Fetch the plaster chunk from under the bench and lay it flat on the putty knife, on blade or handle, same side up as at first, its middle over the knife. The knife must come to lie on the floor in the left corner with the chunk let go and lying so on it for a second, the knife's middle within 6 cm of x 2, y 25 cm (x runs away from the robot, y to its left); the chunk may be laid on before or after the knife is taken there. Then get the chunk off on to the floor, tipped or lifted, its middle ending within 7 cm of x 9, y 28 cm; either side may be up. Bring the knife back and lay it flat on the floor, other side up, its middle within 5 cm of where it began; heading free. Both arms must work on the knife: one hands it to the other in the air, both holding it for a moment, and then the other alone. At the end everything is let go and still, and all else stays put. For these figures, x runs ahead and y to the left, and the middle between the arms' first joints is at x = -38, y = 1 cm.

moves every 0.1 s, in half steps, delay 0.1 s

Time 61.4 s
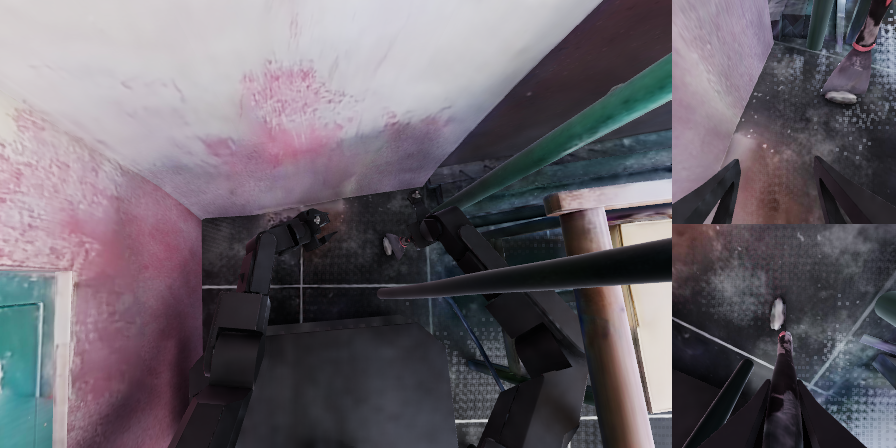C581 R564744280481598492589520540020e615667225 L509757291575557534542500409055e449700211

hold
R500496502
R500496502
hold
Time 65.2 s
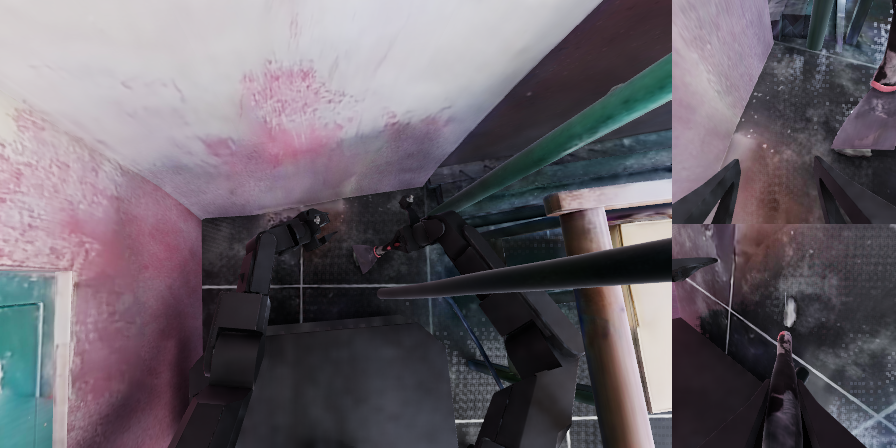C581 R550745275449584481578555530020e613670224 L509757291575557534542500409055e449700211

R506502499
R506502499
R504500500
hold
hold
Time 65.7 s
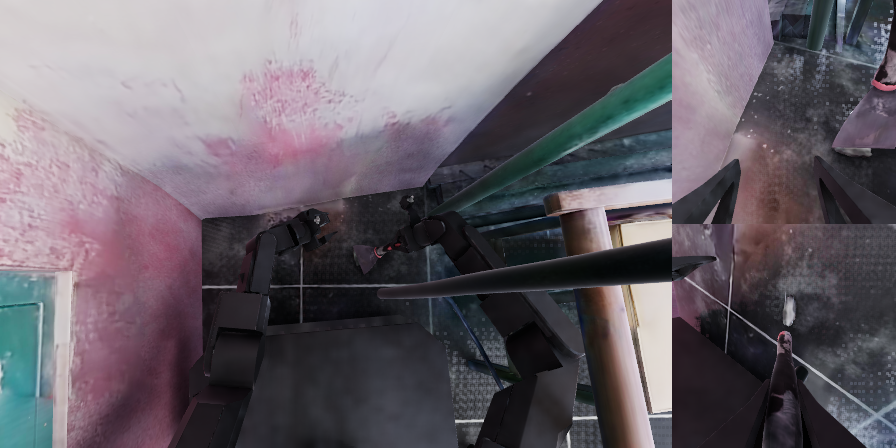C581 R551745275449584481578554530020e613669225 L509757291575557534542500409055e449700211

hold
R506502500498500502490e503488506
R524506500495504510490e512464521
R552508506495512512490e520446528
R576516508496516500490e520450520
R556514505496510496490e513474507
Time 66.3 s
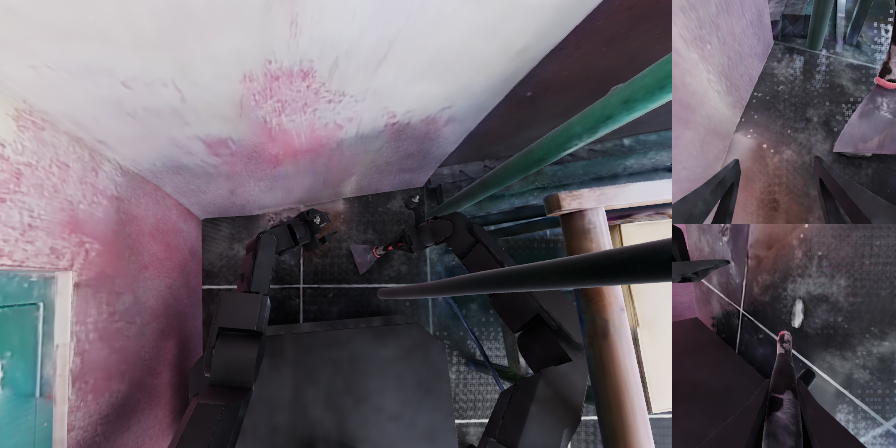C581 R557745275441579483575561525020e615664228 L509757291575557534542500409055e449700211

R516508497
R494504500
R490502499
R490502499
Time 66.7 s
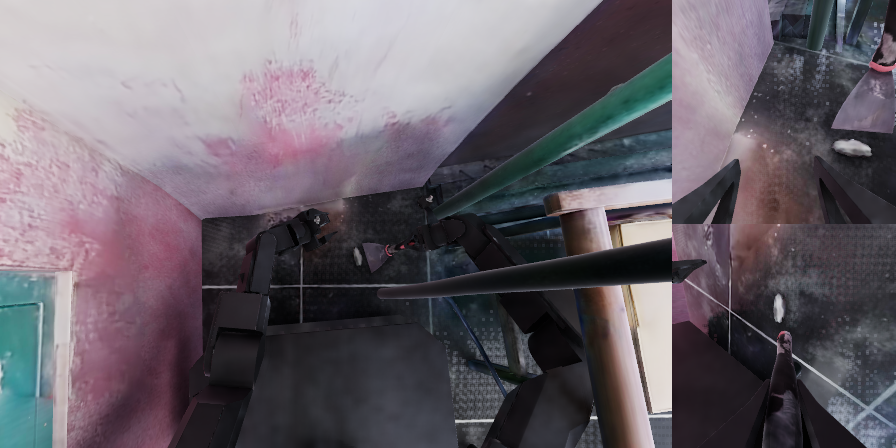C581 R560746275442580483576560523020e617661228 L509757291575557534542500409055e449700211

R490502499
R492502499
R490502499
R490502499
R492502499
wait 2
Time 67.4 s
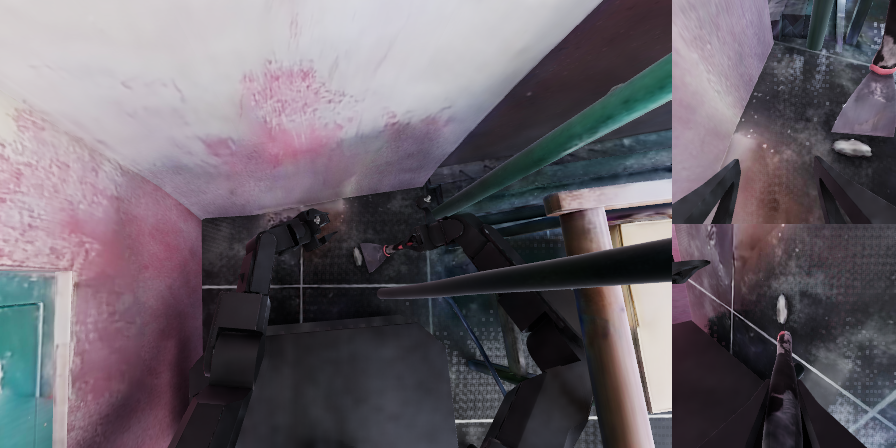C581 R559746275442579483576561524020e616661228 L509757291575557534542500409055e449700211

R502508500
R500512500
R500518498
R500514496
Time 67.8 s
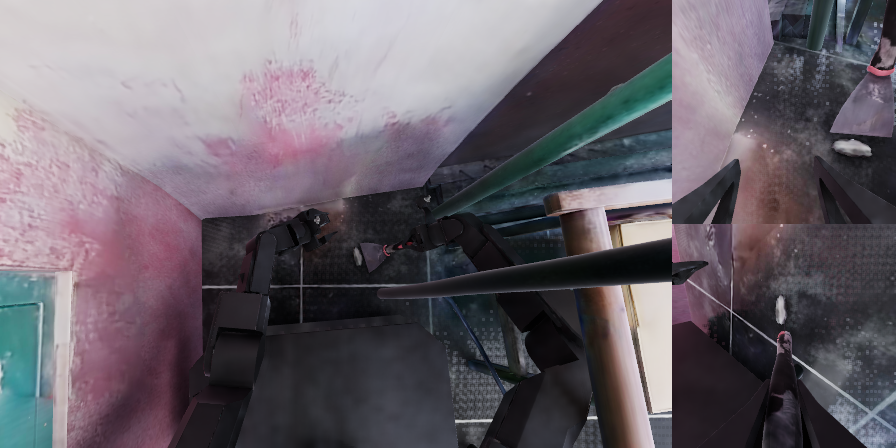C581 R559747276441579483576561524020e615662229 L509757291575557534542500409055e449700211

R502516496
R504518496
R502516496
R502516494
